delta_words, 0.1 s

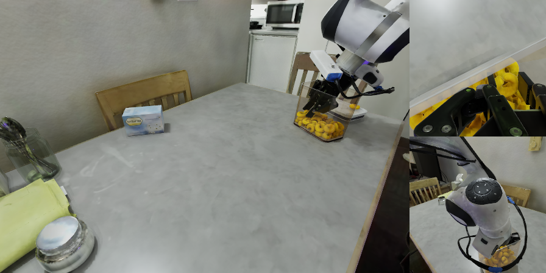R 357 304 636, -34 90 27, 8 -26 96, 33. Camera 365, -1 53 85, 100 3 0

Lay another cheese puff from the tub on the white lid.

R right 3 up 17 near 5 tipaway 0 open 1
